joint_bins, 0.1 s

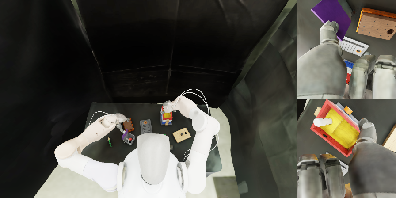R joints 123 -19 -68 72 -122 -37 24, 563 -158 173, 50 -13 -85, -3 -99 13, 93, tips -62 -44 199, -61 -157 198, -22 -78 97, -3 -80 91, 16 -85 80. L joints 92 -70 -12 108 -104 24 2, 421 225 152, -8 1 -100, 93 -35 -8, 86, tips -58 50 198, -56 151 197, -25 78 97, -3 80 93, 15 86 83. Camera -113 10 1352, 56 0 -83, 0 -100 -1

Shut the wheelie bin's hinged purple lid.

128 128 128 128 128 128 128 254 128 128 128 128 128 128 128 128 128 128 128 128 128 128 128 128 129 128 131 130 129 124 232 128 128 128 128 128 128 128 128 128 128 128 128 128 128 128
